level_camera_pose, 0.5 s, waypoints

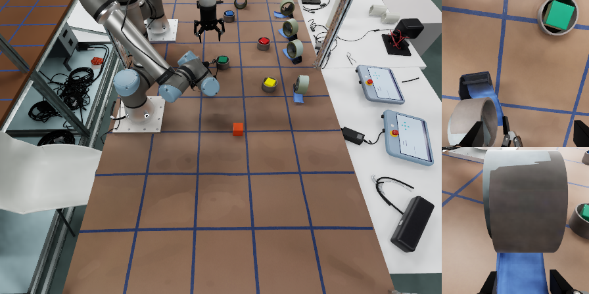R -112 879 926, -20 61 77, 94 -10 32, 54. L -60 730 1033, 2 99 -16, 99 1 15, 88. Camera 989, -1 86 50, 100 1 0
R472720481480561577594490532054 L485682508502599484599501515088

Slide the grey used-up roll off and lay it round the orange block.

R472720481480560577594490532013 L482691500464593492584528453088
